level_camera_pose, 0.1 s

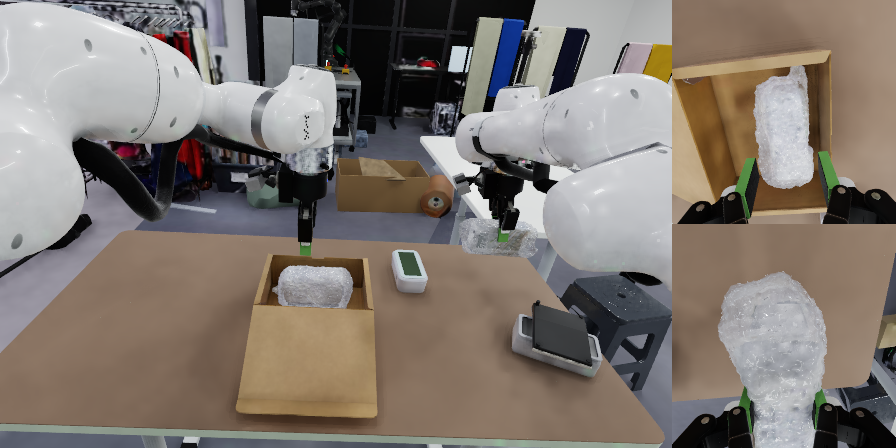R 429 447 804, 14 99 -1, 7 0 100, 48. L -39 427 680, -1 100 0, 1 0 100, 59. Camera 588, 3 48 87, 100 -5 0
R607612451514599499507500600048 L490607420499600500501500600059

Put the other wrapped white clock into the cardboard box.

R609610451514599499507500600008
